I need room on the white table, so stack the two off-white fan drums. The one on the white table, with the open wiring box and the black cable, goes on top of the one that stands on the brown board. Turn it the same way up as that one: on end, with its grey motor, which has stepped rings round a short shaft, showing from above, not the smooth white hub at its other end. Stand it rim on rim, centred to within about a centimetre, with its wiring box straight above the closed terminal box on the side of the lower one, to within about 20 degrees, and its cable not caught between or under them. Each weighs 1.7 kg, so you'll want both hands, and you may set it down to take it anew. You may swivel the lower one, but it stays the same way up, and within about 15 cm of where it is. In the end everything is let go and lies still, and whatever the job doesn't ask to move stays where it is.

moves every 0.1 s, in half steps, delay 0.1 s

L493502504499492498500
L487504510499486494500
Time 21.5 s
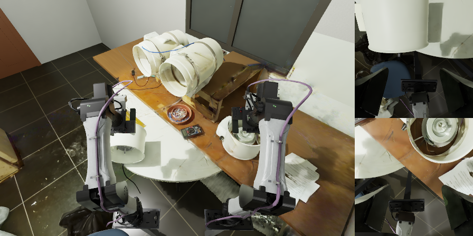C551 R568645348503587550600499496087 L438647349502589546600498501087

L475508517496474489500
L465512523496464486500
L456510528497456483500
L457504530500452481500
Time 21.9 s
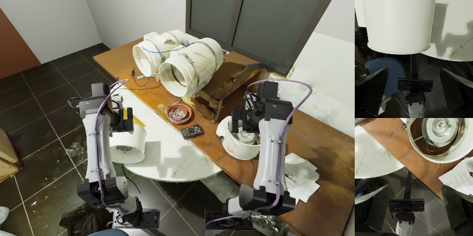C551 R568645348503587550600499496087 L435650351500591542599494512087

L454500532502450480500
L453502530504450479500
L453504530503450477500
L455506529503450477500
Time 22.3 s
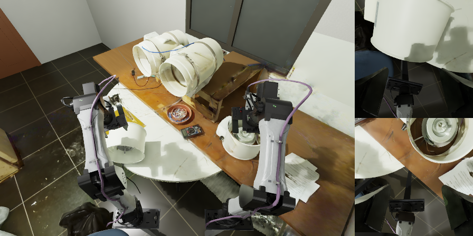C551 R568645348503587550600499496087 L426653354497592539592488537087

L453506530503450477500
L451506527503448477500
L450508525503448477500
L447510524504448479500
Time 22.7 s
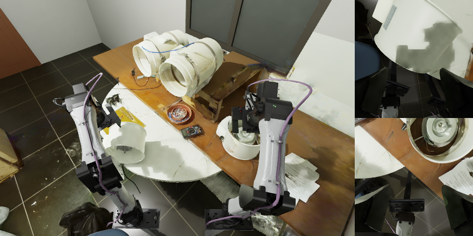C551 R568645348503587550600499496087 L417656358496593536579481559087

L449514523503450477500
L446516523503450477500
L446520523503450477500
L445522521502450476500
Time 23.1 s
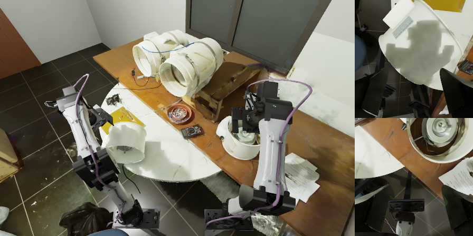C551 R568645348503587550600499496087 L407661360495595532557476579087

L448526522502450476500
L448530522501450474500
L453538519498450473500
L456544519495452473500
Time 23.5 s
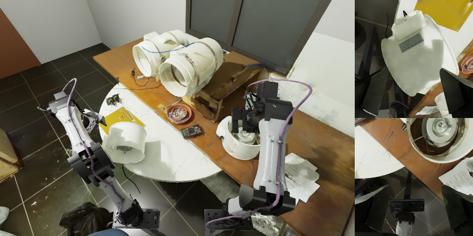C551 R568645348503587550600499496087 L399667361497596529536474590087

L464554521493454472500
L474554523494460474500
L483544519494468478500
L490536515495472480500
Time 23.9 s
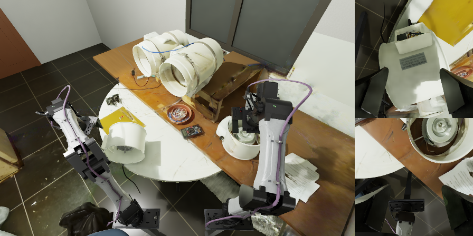C551 R568645348503587550600499496087 L394676364503597523514477596087

L493532511493476481500
L493530509494478482500
L493526509495482484500
L494518506496484486500
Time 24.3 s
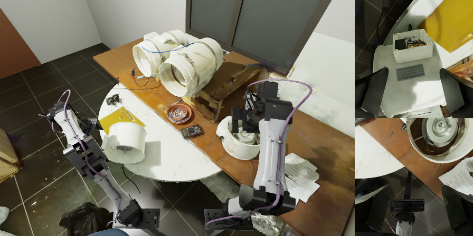C551 R568645348503587550600499496087 L392683365507598519503480598087

L498514504497486488500
L498512504497486488500
L498514504497488488500
L497516502497488488500
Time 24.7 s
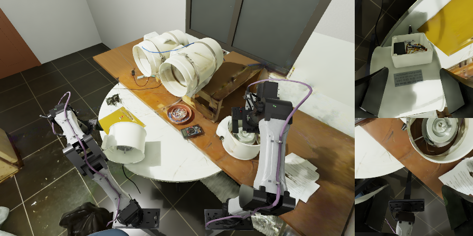C551 R568645348503587550600499496087 L392685366508598518498482598087

L498512501497490488500
L498504501499492491500
L500500500502494492500
L500498500502494492500
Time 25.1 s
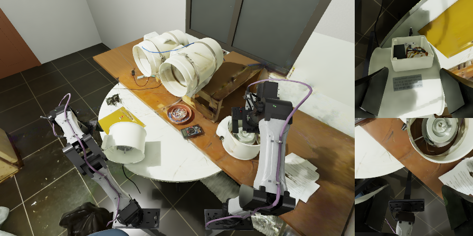C551 R568645348503587550600499496087 L391687366510598517495484599087

L502498499500494493500
L503498498499494491500
L503500498500496493500
L503500498499498494500
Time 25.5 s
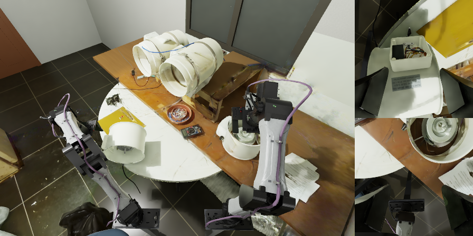C551 R568645348503587550600499496087 L391687367510598518493482598087

L504500495
L506500494
L508498493
L507498491
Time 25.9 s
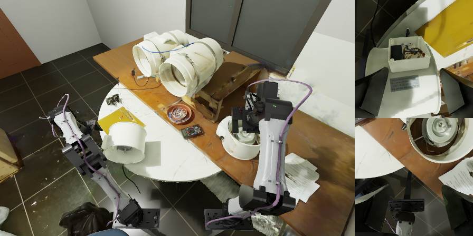C551 R568645348503587550600499496087 L391687367512597519492482598087

L506498494
L502500496
hold
hold
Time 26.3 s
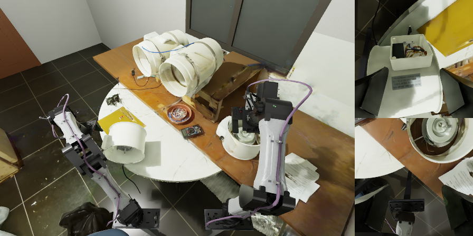C551 R568645348503587550600499496087 L391687367513598518492483598087

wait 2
L502512496500502500500
L508522493501506497500
L509530495501506497500
L507530500
L498518515508506505500
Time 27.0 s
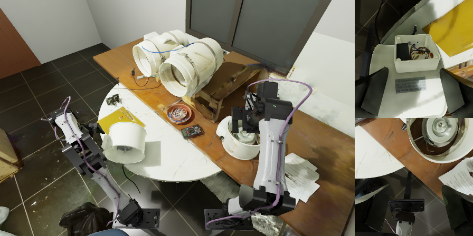C551 R568645348503587550600499496087 L393691365517598514492487599087

L495510526510504508500
L494504529510504508500
L496506528509504507500
L497514523500506507500
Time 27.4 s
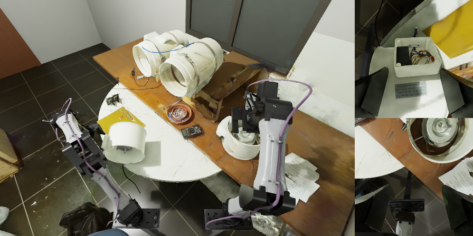C551 R568645348503587550600499496087 L393692365517598514492487599087

L501522521492508507500
L505530516487510505500
L510534506481510504500
L510530494479508503500
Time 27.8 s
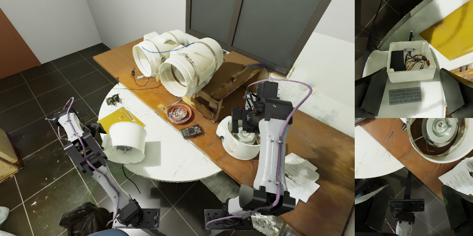C551 R568645348503587550600499496087 L393695368517598512494489599087

L509526492481506504500
L509522492486504504500
L509520492487504505500
L509522492489504504500
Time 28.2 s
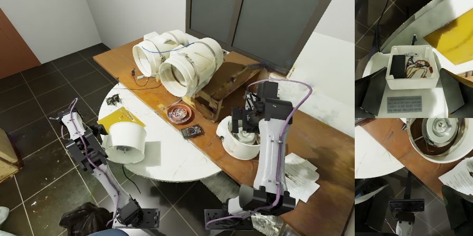C551 R568645348503587550600499496087 L394698368517598506496494600087

L512526493488504503500
L512524493488504503500
L509524492489504502500
L509520492489504502500
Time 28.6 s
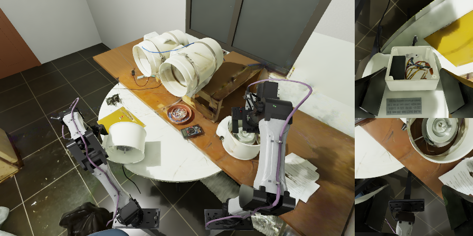C551 R568645348503587550600499496087 L394699368516599505496496600087

L509518492491504501500
L509518492492504502500
L509516492492504502500
L508514493494502501500
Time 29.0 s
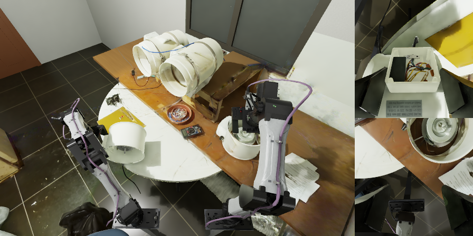C551 R568645348503587550600499496087 L395700367516599503497498600087

L502508499
L497504499
L497502502
L497502502
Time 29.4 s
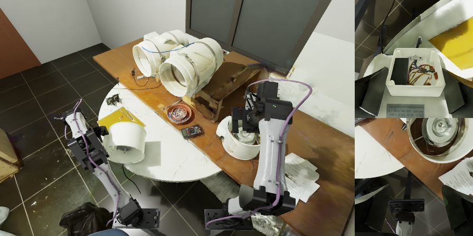C551 R568645348503587550600499496087 L396701366516599500498500600087

L497500502
hold
hold
hold
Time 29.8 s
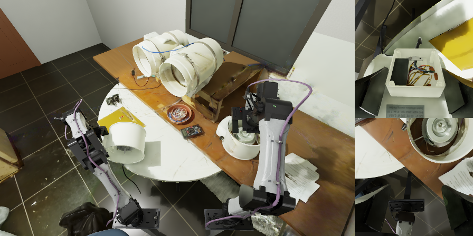C551 R568645348503587550600499496087 L395702366516599500498500600087

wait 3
L498498501501500502460
L498498501500500500460
L501498497500502500460
L501498497500502500460
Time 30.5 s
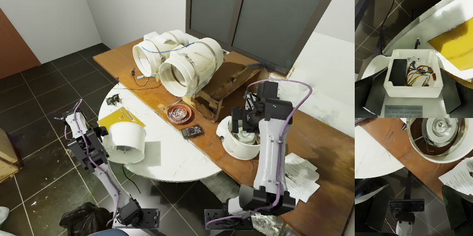C551 R568645348503587550600499496087 L395702367515599501498500600081

L502498499500502500460
L501492502499500505490
L502488503499500510490
L504478502500502519490
L505468501499502529490
L507456500498500540490
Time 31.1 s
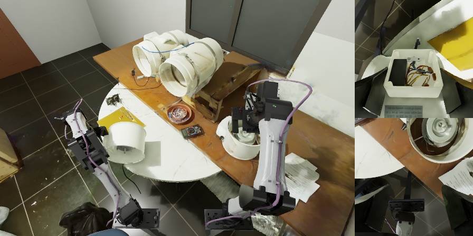C551 R568645348503587550600499496087 L396701367513599501498500600081

L509446499498500548490
L510438497498498552490
L511434496499498557490
L512430493499496554490
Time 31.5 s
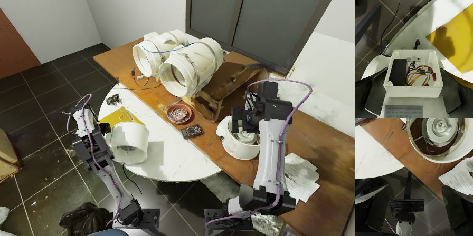C551 R568645348503587550600499496087 L400695368491600500501500600081

L512426493500496551490
L515428491501494544490
L518428487502492538490
L524430486502490531490
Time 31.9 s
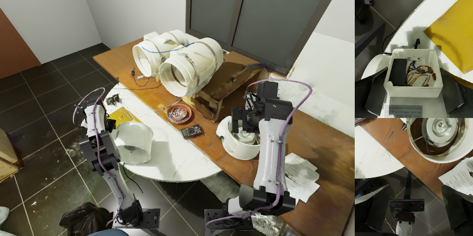C551 R568645348503587550600499496087 L406689369475597500503501600081

L530430484503490524490
L536432483504490519490
L544432483505490513490
L554432484508492505490
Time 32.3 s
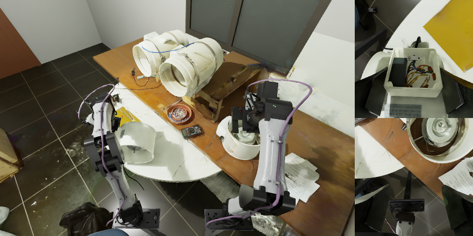C551 R568645348503587550600499496087 L412684369465594499502502600081

L561434485510494497490
L568436485512496488490
L573438487514496480490
L581440487514498473490
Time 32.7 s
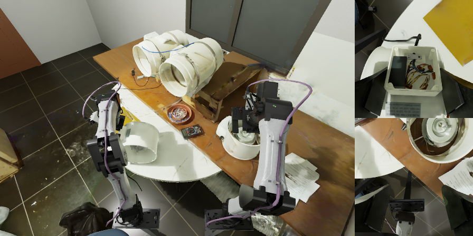C551 R568645348503587550600499496087 L418680369464593499500501600081

L588440487516498467490
L593444489515500463490
L599446490515500459490
L604450492513500455490
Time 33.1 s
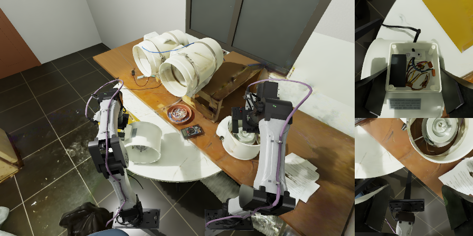C551 R568645348503587550600499496087 L426677369472596503500497600081

L608452494513500451490
L615454494512500446490
L625454498512500442490
L629458498511502440490
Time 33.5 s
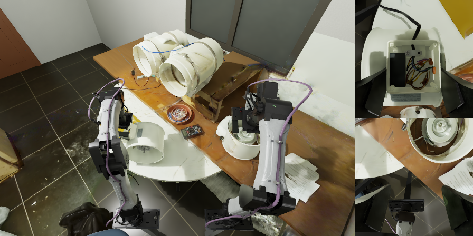C551 R568645348503587550600499496087 L433675368483598504500496600081

L632460498510502438490
L631464501511502436490
L627468502509502437490
L609474503509500446490
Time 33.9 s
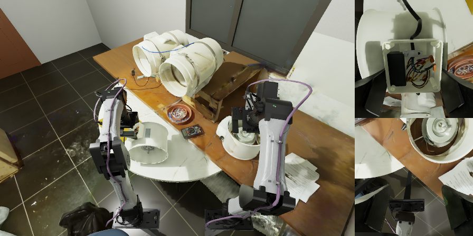C551 R568645348503587550600499496087 L444673368500600505499495600081

L601478505507502449490
L592480506507502454490
L584484508508504458490
L575484509508504463490
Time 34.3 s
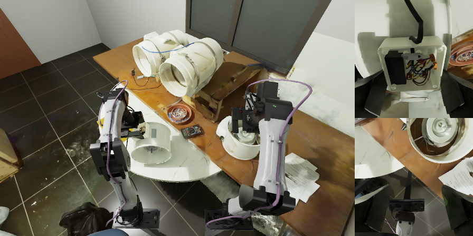C551 R568645348503587550600499496087 L452672367515599506497494600081

L573486510507506465490
L572486511507506465490
L573486510507506465490
L569488510508506467490
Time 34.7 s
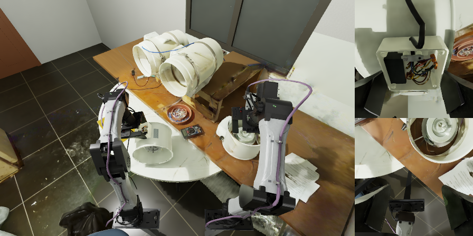C551 R568645348503587550600499496087 L455671367521597506496495600081

L567488511508506470490
L567490511508508470490
L562490510508508474490
L554492509509508476490
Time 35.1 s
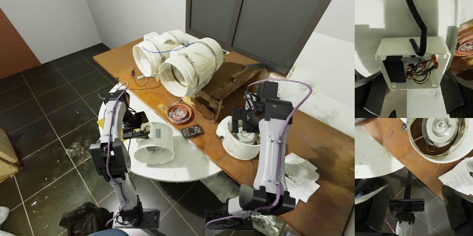C551 R568645348503587550600499496087 L459671367528596506494496600081

L546492510509508480490
L541494510509510483490
L538494510510510485490
L537494511509510488490
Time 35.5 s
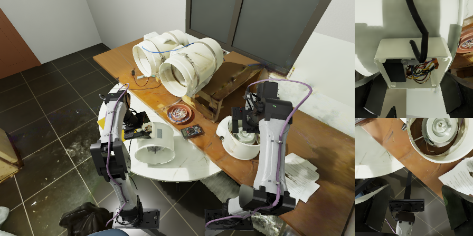C551 R568645348503587550600499496087 L461671367531595506494496600081

L537494511509510488490
L536494509509510488490
L534494510509510488490
L534494510509510488490
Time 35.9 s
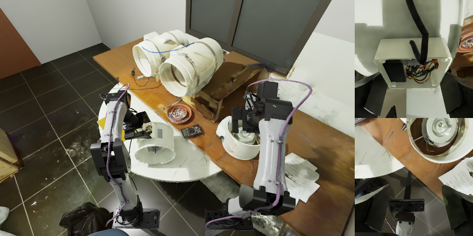C551 R568645348503587550600499496087 L461671367531595506494496600081

L534494510509510488490
L534494510509510488490
L534494510509510488490
L534494510509510488490
L534494510509510488490
L534494510509510488490
L534494510509510488490
L534494510509510488490
L516482504509504495490
L499470498508498502490
L495456499508490502490
L491444496509480504490
L483438494509470504490
L480436491509460504490
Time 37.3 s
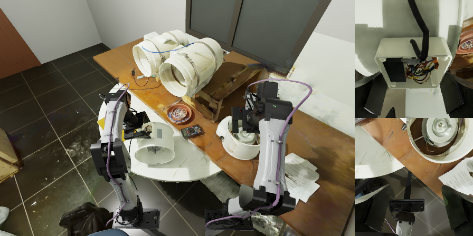C551 R568645348503587550600499496087 L460671367528596506492496600081

L479434492511456503490
L479434492513456499490
L480432491517462497490
L483432494519464496490
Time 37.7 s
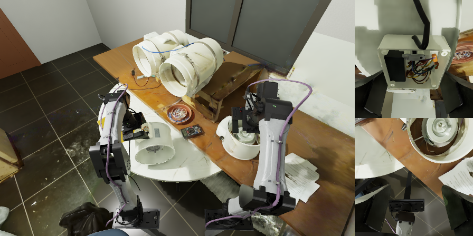C551 R568645348503587550600499496087 L456671366521598505477500597080

L485432498521466497490
L487430498523470496490
L488430500523470496490
L487430501523472496490
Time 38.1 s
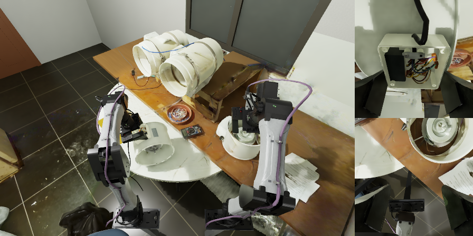C551 R568645348503587550600499496087 L454671365518598506467500594080

L491432501525478495490
L497432502524482493490
L501432502525486492490
L502432503525488492490
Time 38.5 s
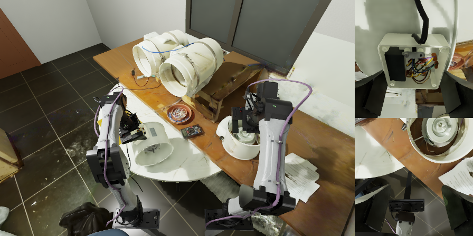C551 R568645348503587550600499496087 L452671364516598506461500592081

L504432502525490492490
L504432502525490492490
L507432503525492492490
L514434503525498492490
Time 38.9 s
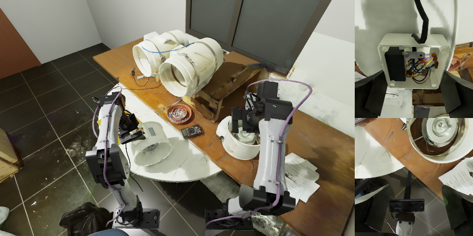C551 R568645348503587550600499496087 L450670364514599507456500590081

L524440505524502490490
L529448506521506488490
L528458509518506487490
L530460512518508487490
